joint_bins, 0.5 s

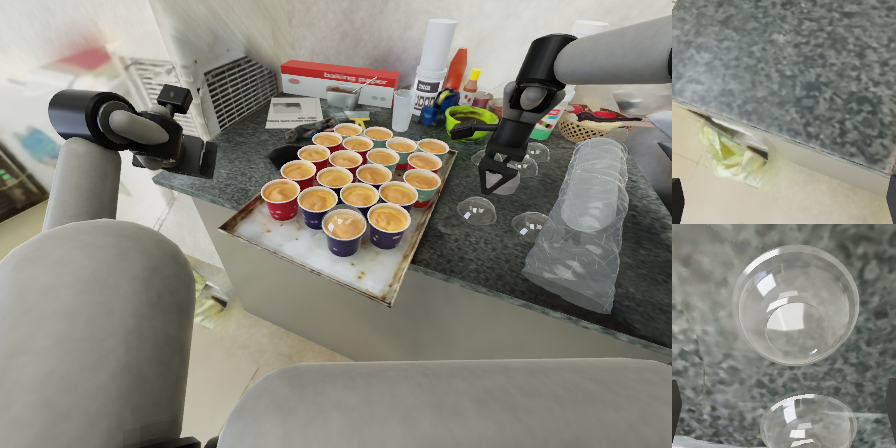R joints -94 35 -95 -62 39 42 -63, 545 -294 107, 0 -2 -100, 84 -54 0, 88. L joints -10 37 24 -133 57 89 19, 546 342 151, 73 12 -67, -2 -98 -20, 89. Torso joints 557. Base. Camera 63 58 446, 71 -2 -70, -2 -100 1

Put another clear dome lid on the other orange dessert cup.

139 128 129 130 128 125 136 255 128 128 128 128 128 128 128 252 128 128 128 128
